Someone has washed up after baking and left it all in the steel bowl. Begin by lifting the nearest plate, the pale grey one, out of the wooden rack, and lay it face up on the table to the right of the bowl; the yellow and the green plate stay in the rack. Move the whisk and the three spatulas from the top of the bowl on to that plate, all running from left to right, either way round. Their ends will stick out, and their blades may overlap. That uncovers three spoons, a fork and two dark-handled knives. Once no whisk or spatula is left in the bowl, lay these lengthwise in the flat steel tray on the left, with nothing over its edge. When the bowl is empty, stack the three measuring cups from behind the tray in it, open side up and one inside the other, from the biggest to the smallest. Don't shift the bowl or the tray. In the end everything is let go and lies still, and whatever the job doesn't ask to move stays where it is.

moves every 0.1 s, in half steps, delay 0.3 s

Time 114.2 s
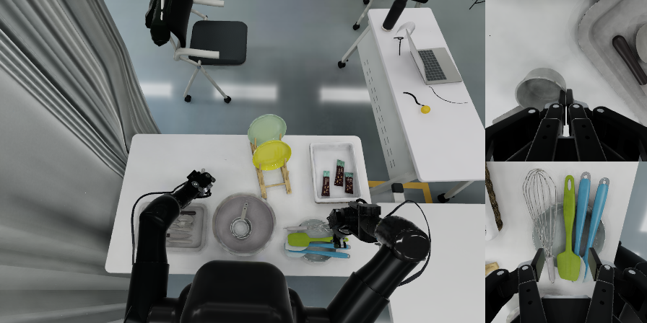C565 R585780304500600500501500400060e588661278 L446795353483597520567496574004e440691300

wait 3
L521486486494530500497
L541474472486560501497
L551466468484570499497
L551464471486570501497
L551468468489572501497
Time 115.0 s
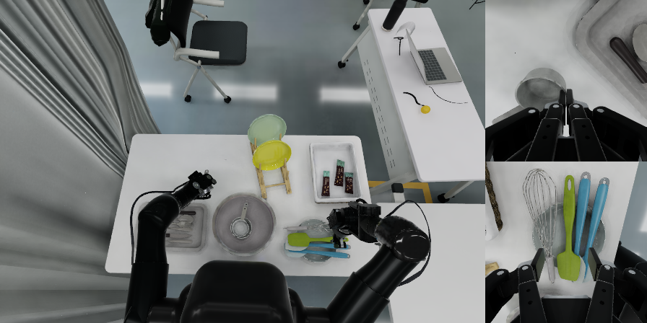C565 R585780304500600500501500400060e588661278 L450794351486597519577498564004e440688300

L552472469490572499497
L551480465490572496497
L549482466493572496497
L549488464493570496497
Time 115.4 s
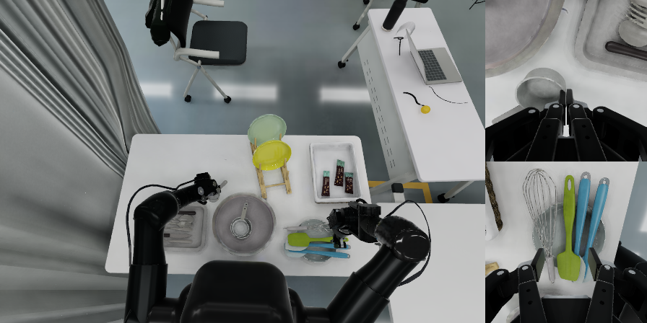C565 R585780304500600500501500400060e588661278 L460788344495599514599502516004e441678299

L551492465494570495497
L552498463495572493497
L553500462497572492497e486506501
L552504461500572492497e486514504
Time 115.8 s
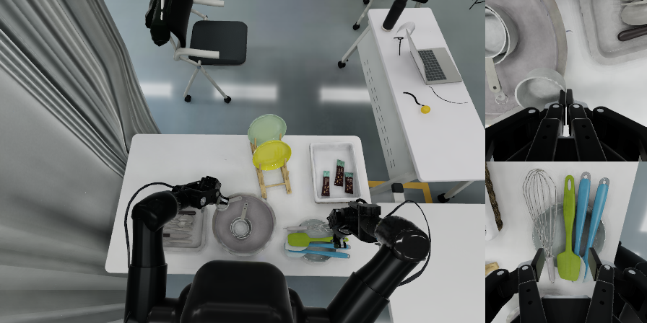C565 R585780304500600500501500400060e588661278 L471785337504599509593499464004e441674299

L549512461499570489497
L550518459501570487497
L552520463504568487497
L550526462505570488497
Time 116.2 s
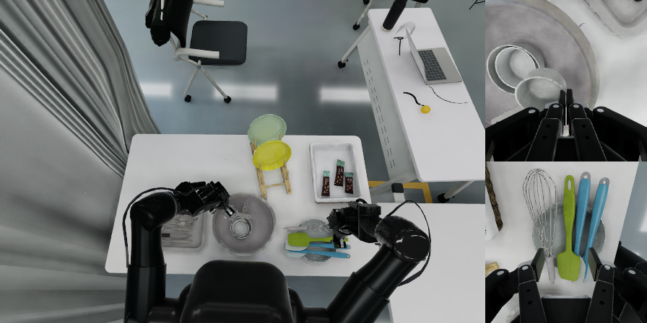C565 R585780304500600500501500400060e588661278 L482785330513599504561495421004e441674299

L550528462506570487497
L533542473502546491497e507548504
L516554485501522496497e499560504
L505552491499506499497
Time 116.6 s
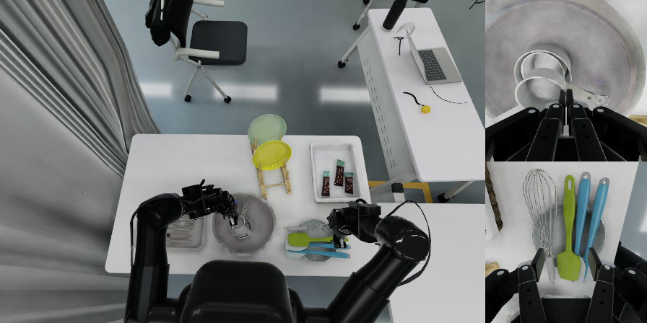C565 R585780304500600500501500400060e588661278 L492789323524597498513495401004e444678299

L504540493
L501522499500500500514
L499510499500500500511
L500502500500500500508
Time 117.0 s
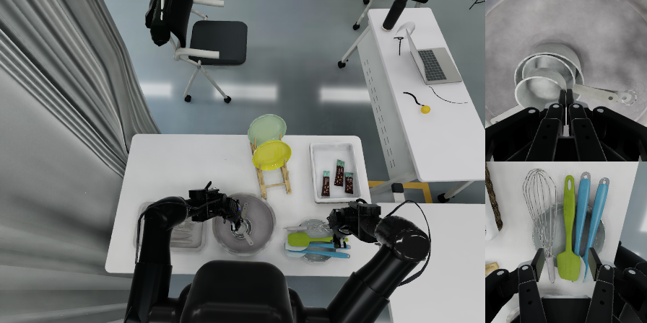C565 R585780304500600500501500400060e588661278 L496798320526597495497496400004e445687300

hold
hold
hold
hold
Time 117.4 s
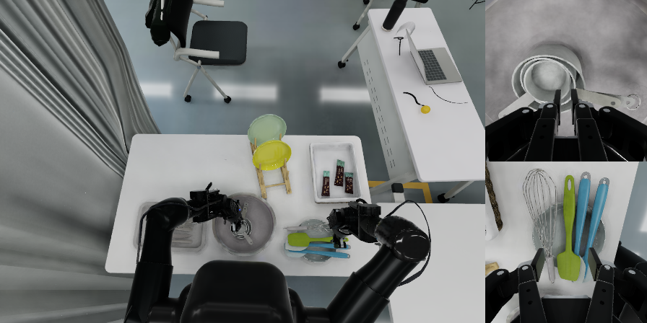C565 R585780304500600500501500400060e588661278 L496800320526596495497495400014e445688300

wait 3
L492464500
L485426502
L450416501509498505540
L419426494513498509540
L396440481515498513534
L392446486518498513515
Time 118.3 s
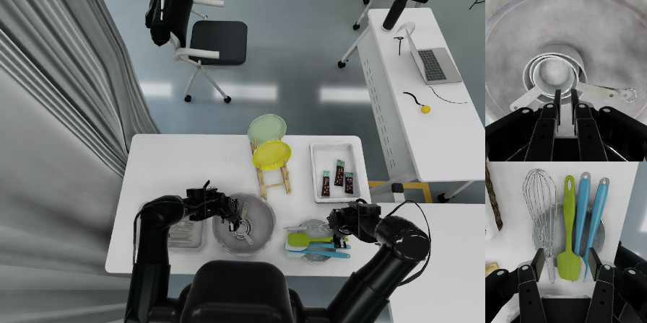C565 R585780304500600500501500400060e588661278 L493792319525597495497496400019e442681299

L389452480515498513505e422440464
L389454480515496513500e421446459
L389458480516496512500
L388458477518496513500
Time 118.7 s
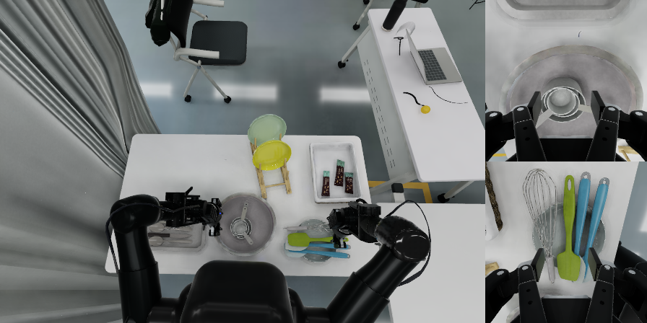C565 R585780304500600500501500400060e588661278 L472781315515599505497506400059e430665295

L390460479518496513500
L391462477516498512500
L390466479516496512500
L391466480516496512500
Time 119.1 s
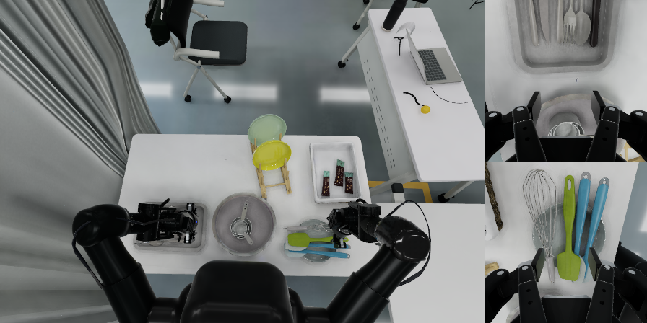C565 R585780304500600500501500400060e588661278 L449774311504598517497517401059e416656286

L440478489510498507500
L489488501506498500500
L503496503e490504493
hold
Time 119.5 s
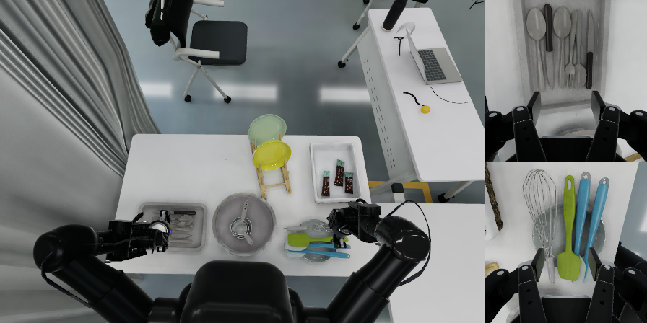C565 R585780304500600500501500400060e588661278 L427768306494596526496526404059e405650273

hold
hold
hold
hold
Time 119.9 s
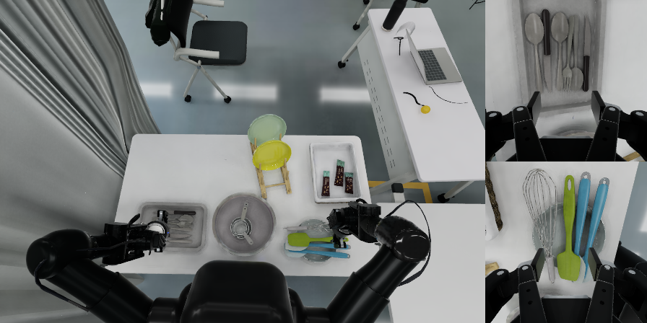C565 R585780304500600500501500400060e588661278 L426767306494596528496528404059e402650271

hold
hold
hold
hold
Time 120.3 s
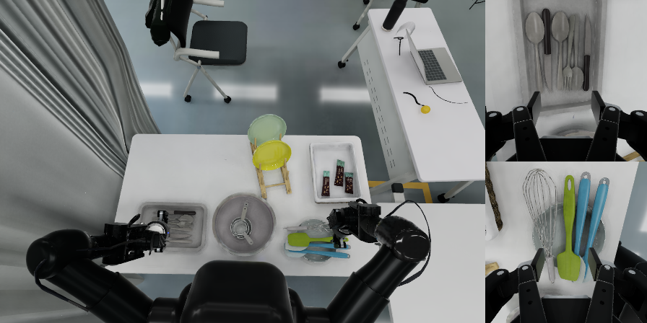C565 R585780304500600500501500400060e588661278 L426767306494596528496528404059e402650271

hold
hold
hold
hold
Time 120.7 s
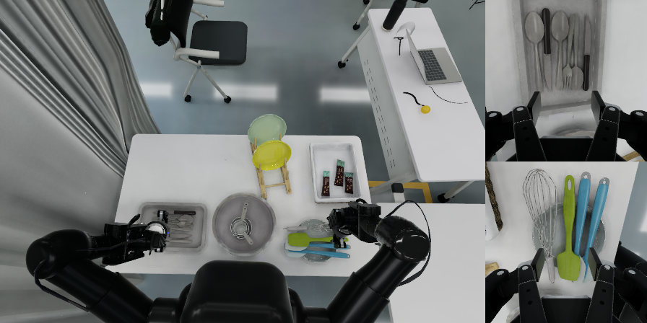C565 R585780304500600500501500400060e588661278 L426767306494596528496528404059e402650271

hold
hold
hold
hold
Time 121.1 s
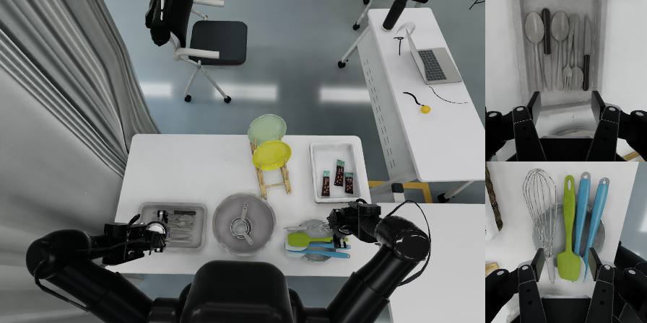C565 R585780304500600500501500400060e588661278 L426767306494596528496528404059e402650271

done
